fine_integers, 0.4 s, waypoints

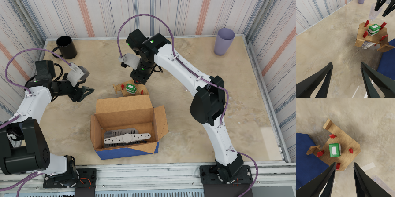R 363 30 166, 12 26 -96, 88 -48 -2, 37. L 343 245 156, 49 -59 -65, -77 -64 0, 60. Camera -169 -2 936, 50 0 -87, -2 -100 -1
36310,2998,16629,-25426,-14988,-3586,3716,34258,24530,15567,23246,-10811,10764,6023

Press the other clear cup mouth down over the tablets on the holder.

37124,-3884,17087,-27502,-13122,-2681,3805,34258,24531,15566,23244,-10807,10744,6036
